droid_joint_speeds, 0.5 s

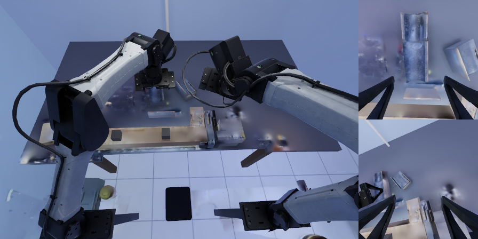R joints 30 94 77 -38 21 43, 396 -150 181, 65 -4 -76, -27 -95 -18, 91. L joints -30 138 130 -69 -8 -33, 464 72 91, 27 1 -96, 7 -100 1, 98. Camera 26 12 612, 48 -4 -87, -5 -100 2

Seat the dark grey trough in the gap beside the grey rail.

[0.00, 0.00, 0.01, -0.01, 0.00, 0.00, 0.07, 0.00, -0.01, -0.03, 0.03, 0.00, 0.00, 0.00]
